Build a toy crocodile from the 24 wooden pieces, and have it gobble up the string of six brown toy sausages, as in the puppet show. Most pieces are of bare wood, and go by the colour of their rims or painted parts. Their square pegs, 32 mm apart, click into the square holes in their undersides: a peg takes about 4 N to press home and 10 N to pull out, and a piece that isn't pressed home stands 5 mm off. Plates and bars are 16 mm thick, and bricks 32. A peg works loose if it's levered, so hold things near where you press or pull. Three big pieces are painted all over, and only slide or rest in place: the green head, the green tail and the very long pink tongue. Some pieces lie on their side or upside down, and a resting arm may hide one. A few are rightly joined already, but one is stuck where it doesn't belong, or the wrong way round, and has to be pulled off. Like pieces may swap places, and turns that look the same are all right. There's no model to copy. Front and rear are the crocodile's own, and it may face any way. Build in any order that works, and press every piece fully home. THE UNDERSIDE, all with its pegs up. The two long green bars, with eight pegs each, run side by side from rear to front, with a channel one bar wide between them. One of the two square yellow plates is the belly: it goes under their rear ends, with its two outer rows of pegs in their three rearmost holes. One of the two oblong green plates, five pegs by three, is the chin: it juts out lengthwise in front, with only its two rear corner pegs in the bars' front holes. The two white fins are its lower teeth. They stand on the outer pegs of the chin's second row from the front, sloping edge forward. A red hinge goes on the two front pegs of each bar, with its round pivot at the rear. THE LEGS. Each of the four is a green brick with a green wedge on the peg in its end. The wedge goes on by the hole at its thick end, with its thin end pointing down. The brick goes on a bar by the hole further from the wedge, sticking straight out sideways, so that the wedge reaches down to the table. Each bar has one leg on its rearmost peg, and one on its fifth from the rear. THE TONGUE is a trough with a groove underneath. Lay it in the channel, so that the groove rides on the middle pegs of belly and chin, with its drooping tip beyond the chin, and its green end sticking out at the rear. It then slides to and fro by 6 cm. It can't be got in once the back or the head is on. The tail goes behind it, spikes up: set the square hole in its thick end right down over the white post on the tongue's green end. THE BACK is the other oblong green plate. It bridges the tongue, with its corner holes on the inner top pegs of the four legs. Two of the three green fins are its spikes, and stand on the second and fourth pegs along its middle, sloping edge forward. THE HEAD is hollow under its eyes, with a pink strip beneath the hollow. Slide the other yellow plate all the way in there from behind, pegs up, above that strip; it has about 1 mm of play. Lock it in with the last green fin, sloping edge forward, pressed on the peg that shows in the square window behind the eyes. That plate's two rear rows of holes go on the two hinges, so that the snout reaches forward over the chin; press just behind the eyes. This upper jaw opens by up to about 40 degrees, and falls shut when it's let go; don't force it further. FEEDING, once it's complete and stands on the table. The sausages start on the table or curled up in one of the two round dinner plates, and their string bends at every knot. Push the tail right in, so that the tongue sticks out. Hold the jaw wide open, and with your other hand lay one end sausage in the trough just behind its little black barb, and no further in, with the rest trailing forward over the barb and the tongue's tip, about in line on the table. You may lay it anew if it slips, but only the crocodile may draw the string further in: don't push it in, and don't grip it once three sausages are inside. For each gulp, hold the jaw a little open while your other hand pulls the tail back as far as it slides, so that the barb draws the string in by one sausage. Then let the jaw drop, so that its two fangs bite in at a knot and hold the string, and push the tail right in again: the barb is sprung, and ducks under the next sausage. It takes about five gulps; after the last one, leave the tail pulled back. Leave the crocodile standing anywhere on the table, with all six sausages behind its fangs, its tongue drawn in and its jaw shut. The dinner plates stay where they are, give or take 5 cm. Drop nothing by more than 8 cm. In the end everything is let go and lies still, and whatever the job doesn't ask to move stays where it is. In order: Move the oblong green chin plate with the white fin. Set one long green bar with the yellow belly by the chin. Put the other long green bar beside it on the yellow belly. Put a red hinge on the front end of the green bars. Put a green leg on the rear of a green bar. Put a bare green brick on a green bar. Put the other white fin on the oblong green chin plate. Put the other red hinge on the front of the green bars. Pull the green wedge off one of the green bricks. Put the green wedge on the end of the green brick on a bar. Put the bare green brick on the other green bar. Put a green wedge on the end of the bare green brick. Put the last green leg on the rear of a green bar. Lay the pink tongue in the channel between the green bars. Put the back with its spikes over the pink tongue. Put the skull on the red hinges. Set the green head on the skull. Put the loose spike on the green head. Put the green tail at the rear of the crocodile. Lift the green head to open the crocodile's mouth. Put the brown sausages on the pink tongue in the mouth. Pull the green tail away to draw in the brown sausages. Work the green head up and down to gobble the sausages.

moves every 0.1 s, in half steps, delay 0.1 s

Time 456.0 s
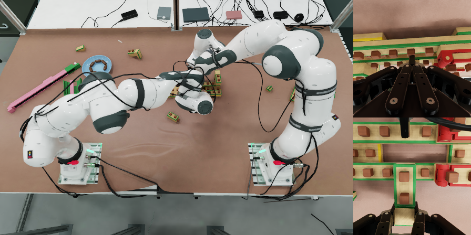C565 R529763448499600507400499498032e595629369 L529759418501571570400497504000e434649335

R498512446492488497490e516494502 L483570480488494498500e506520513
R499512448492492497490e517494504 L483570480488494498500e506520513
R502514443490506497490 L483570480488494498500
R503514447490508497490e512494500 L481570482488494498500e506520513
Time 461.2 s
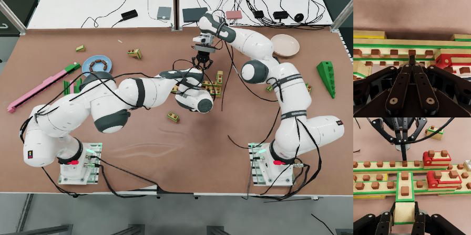C565 R533762449483570431402497521032e596687394 L529759421500571571400497503000e435650336

R479512539505518507490 L486570458486496498500
R485510549507532505490 L486570458486496498500
R486508559507542505490 L486570458486496498500
R490508558507544505490e557426516 L486570458486496498500
R490508556507540507490e555428516 L486568458486496498500
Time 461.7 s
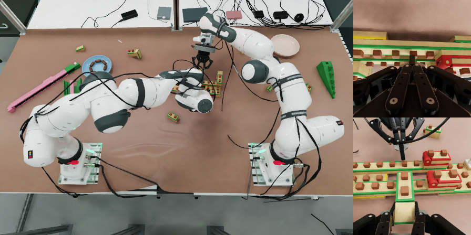C565 R532762452479571433404497527032e597686395 L528762419500571570400496504000e435651336

R500500500500500500490 L486548472487494496500
R500500500 L488520486491494495500
L492496499493494495500
L494484503495496497500
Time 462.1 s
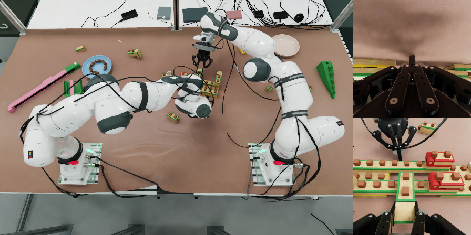C565 R532762452479572433404498527032e598685395 L527770415500574567400498502000e436654337

L496484501
R504502499 L497484496
R506502499498502502490 L497488492
R508502499498504500490 L495492491
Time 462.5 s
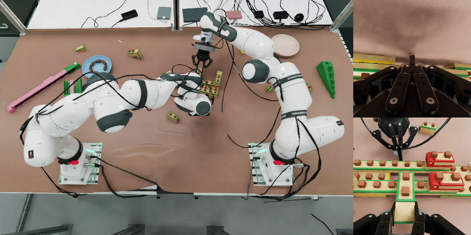C565 R532762452480571433404498527032e597685395 L527769416500575566400500501000e435653338

R510498501498506502490 L493498495
R512498500496508503490 L494500499
R516496500496510503490
R517494508496520501490
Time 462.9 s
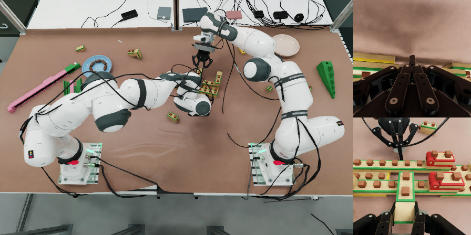C565 R532762452479572433404498528032e599682395 L526769415500576565400499501000e435652337

R520494515498526498490
R521492519498530498490
R521492519498526500490
R519494518500530500490 L502498502
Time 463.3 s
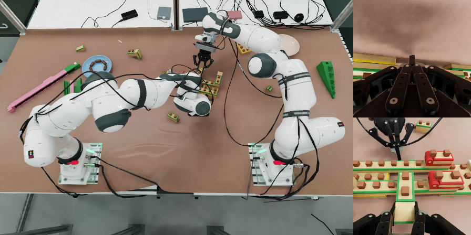C565 R533762453474572435407499536032e603676396 L526769415500576565400499501000e435651337

R514494516500536498490 L501498504
R509498507500530498490 L503498504
R510500501502522500490 L503498504
R508502497500516500490 L503498504
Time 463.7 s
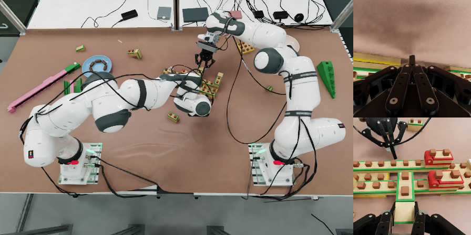C565 R534762454469572438411500545032e607670396 L526769415500575566400498501000e435651337

R508500497500512500490 L503498504
R506500499498512500490
R506500501498510502490
R506500501498510502490
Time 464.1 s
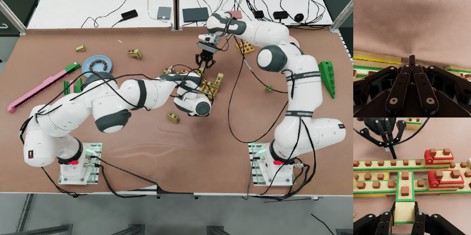C565 R534762453468573439411500546032e608666396 L526768415499575566400498501000e435651337

R504500501498510502490
R505500503498508502490
R505500503498506500490
R505500503
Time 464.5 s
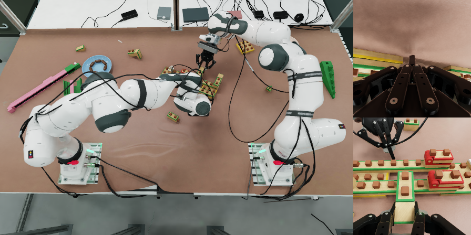C565 R535762453465572440413500549032e609665396 L526768415500575566400498501000e435651337

R503500504
R503500504
R503500504
R503500504
R503500504
R503500504
R503500504
R507502505502512498490
R511506508502526498490
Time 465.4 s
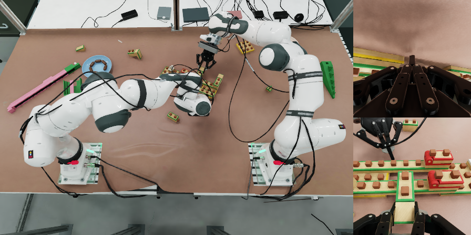C565 R535762453464571440414500551032e611664396 L527768415500575566400498501000e435651337

R514508510504538497490
R518510512506544497490
R522512511506546497490
R523514509506546497490
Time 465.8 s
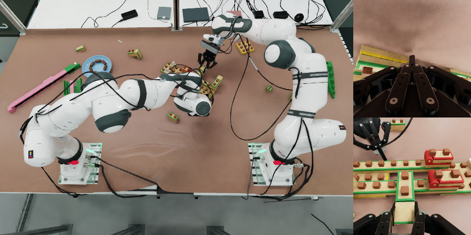C565 R536762455454572448426501567032e614657394 L527768415500575566400498501000e435651337

R516514500506532497490
R511512490506516497490
R504512483506504499490
R497512478
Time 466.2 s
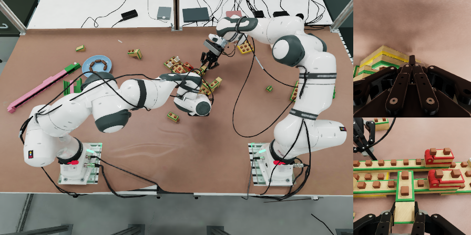C565 R538762456448573456436501577032e617650392 L526768415500575566400498501000e435652337

R493512479
R493512479
R489512481
R485512482
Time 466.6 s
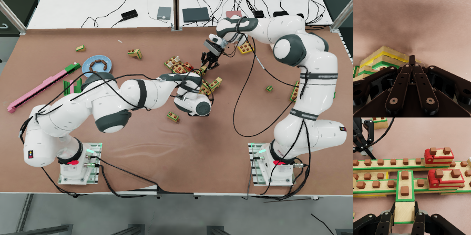C565 R538762456448574458437500578032e617649391 L527768415500575566400498501000e435652337

R480512485
R476512487
R470512490
R465512493
R467512493
R467512493
R464512491498480502490
R462512489498466502490
R462510487500450502490
R462508487501442504490
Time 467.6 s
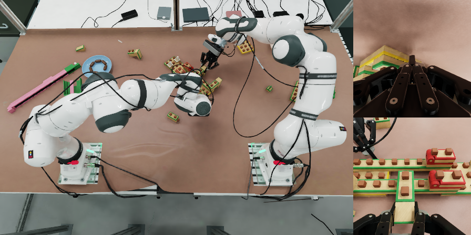C565 R537762456452574453431501573032e615652392 L527768415499575566400498501000e435652337

R468508486501438504490
R476506485501440506490
R484506490501450506490
R491504491501462506490
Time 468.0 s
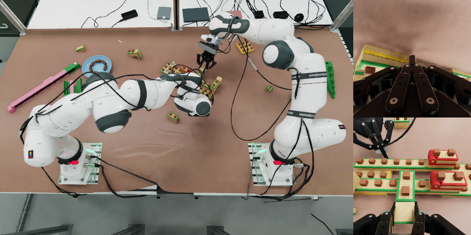C565 R534762453464574443416502555032e610660394 L527768415499575566400498501000e435652337

R499502496501476504490
R506502499503486504490
R506502499503488504490
R506502499503488504490
